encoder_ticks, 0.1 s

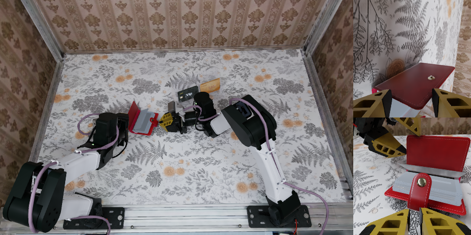R joints 32 136 66 51 -59 -15, 346 80 34, -5 98 -18, 100 5 -3, 11. L joints -17 75 23 14 -5 -92, 327 222 66, 78 -14 -61, 60 -13 79, 42. Camera -162 -1 947, 50 3 -86, 0 -100 -3
2414,3590,2796,2625,1375,1880,11,1860,2896,2309,2209,1992,998,42

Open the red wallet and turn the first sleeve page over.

2414,3590,2796,2625,1375,1880,10,1887,2923,2263,2257,2054,1031,40
